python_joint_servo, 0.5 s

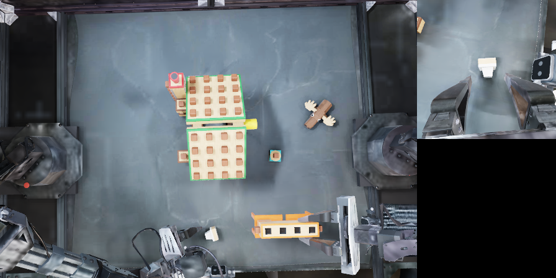R joints 56 -23 53 -64 47 -82, -169 -186 167, 0 77 -64, 100 0 -1, 31. L joints -42 21 22 64 41 -108, -219 46 45, 20 -67 -71, -96 -28 -1, 52. Camera -8 15 856, 7 1 -100, -3 -100 -1
right.servo_j([0.982, -0.398, 0.920, -1.108, 0.815, -1.424])
right.gripper.move(0.031)
left.servo_j([-0.740, 0.370, 0.376, 1.122, 0.719, -1.882])
left.gripper.move(0.052)

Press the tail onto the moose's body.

right.gripper.move(0.000)
left.servo_j([-0.699, 0.426, 0.349, 1.176, 0.680, -1.919])
